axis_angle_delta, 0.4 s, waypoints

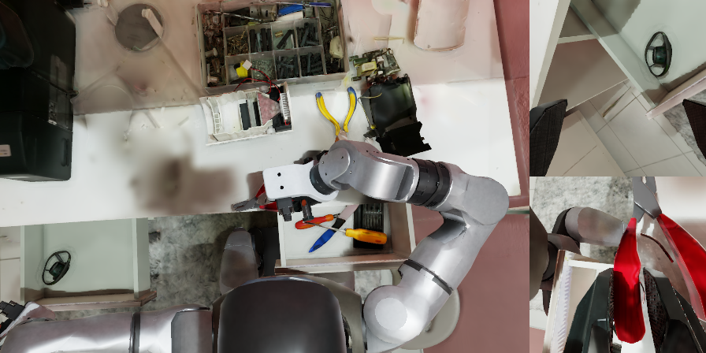R 172 -7 66, -26 56 -78, 97 13 -23, 19. L 20 487 48, 51 37 -78, -61 -49 -63, 81. Camera 151 -6 703, 11 5 -99, -6 -100 -5

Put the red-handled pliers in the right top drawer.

right position: -4.9 -5.0 0.7; rotation: 0.01 0.99 -0.16 11.6; gripper: 0.0
left position: 0.0 0.0 0.0; rotation: 0.41 0.61 0.68 0.1; gripper: 8.2
